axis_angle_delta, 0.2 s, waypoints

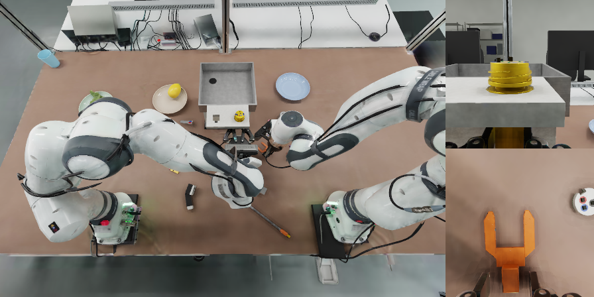R 265 -219 18, -1 -1 -100, 70 -71 0, 40. L 332 -45 209, 100 0 -1, 0 -100 -1, 26. Camera -54 20 937, 35 1 -94, -1 -100 -1

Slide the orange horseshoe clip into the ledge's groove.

right position: 0.0 0.0 0.0; rotation: 0.97 -0.08 -0.24 0.1
left position: 0.0 0.0 0.0; gripper: 0.0
